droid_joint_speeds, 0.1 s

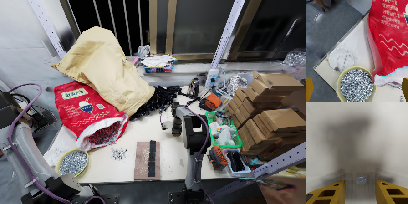R joints 2 120 85 -55 0 -82, 384 -215 18, -1 0 -100, 100 -10 -1, 28. L joints 42 81 106 -78 0 0, 236 443 354, 46 41 -79, 67 -74 0, 93. Camera -91 -50 827, 69 -1 -72, -3 -100 -1

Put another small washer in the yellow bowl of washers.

[-0.06, 0.13, -0.02, 0.15, 0.00, -0.06, 0.69, 0.00, 0.00, 0.00, 0.00, 0.00, 0.00, 0.00]
